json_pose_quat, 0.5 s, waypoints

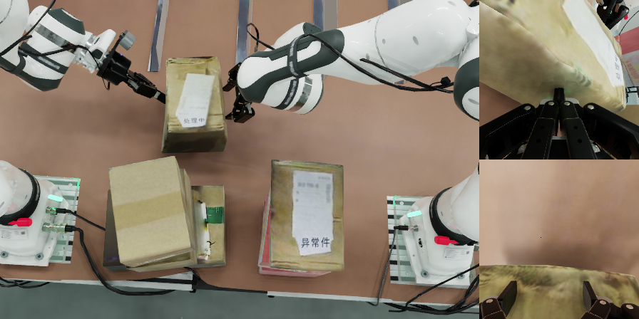R 274 31 100, -4 52 -85, -99 -15 -4, 78. L 275 196 115, -31 -81 -49, -63 -21 75, 1. Camera -231 -14 1160, 31 0 -95, 4 -100 1
{"right": {"position": [0.274, 0.031, 0.100], "rotation": [0.190, -0.732, 0.625, 0.192], "gripper": 0.078}, "left": {"position": [0.275, 0.196, 0.115], "rotation": [0.502, 0.778, -0.376, 0.042], "gripper": 0.001}}

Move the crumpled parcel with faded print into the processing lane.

{"right": {"position": [0.277, 0.066, 0.100], "rotation": [0.203, -0.729, 0.619, 0.209], "gripper": 0.079}, "left": {"position": [0.273, 0.175, 0.114], "rotation": [0.521, 0.763, -0.381, 0.037], "gripper": 0.000}}
